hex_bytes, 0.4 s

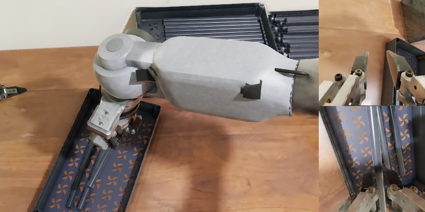R -97 759 366, -15 98 9, -91 -17 38, 11. L -331 749 474, 54 66 53, 81 -57 -12, 26. Camera 880, 0 86 50, 100 0 0

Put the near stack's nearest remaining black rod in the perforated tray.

8C77CCBC07F7825705FFF800800800800800800B34
